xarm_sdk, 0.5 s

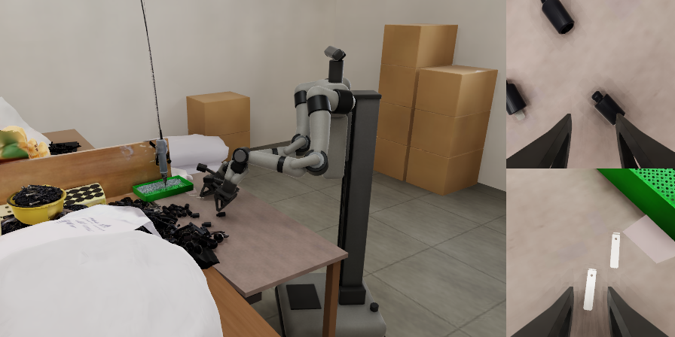R 606 -2 21, 70 -6 -71, -8 -100 1, 28. L 519 212 51, 34 -15 -93, -44 -90 -2, 37. Base. Camera 472 1869 822, -5 -94 -34, -100 5 0
right.set_servo_cartesian([606.4, -2.2, 21.4, 179.5, -44.9, -4.5])
right.set_gripper_position(262)
left.set_servo_cartesian([519.2, 212.4, 51.5, -178.9, -21.8, -26.4])
left.set_gripper_position(350)
base.move(0.0, 0.0, 0.0)

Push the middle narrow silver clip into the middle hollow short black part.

right.set_gripper_position(270)
left.set_servo_cartesian([521.4, 209.7, 57.9, -179.6, -21.9, -6.7])
left.set_gripper_position(361)
